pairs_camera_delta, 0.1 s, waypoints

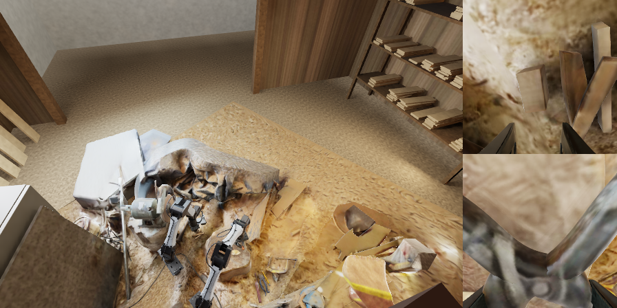R 57 616 1651, 1 70 72, 93 -28 26, 60. L -298 611 1910, -1 69 72, 47 64 -61, 32. Camera 1662, 0 -70 -72

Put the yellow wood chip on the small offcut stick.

R: position x=-4 y=-27 z=-79 rotation rx=-0.7 ry=+5.1 rz=+6.1 grip=-5 | L: position x=+0 y=-61 z=-62 rotation rx=+0.3 ry=+0.3 rz=+0.0 grip=+3
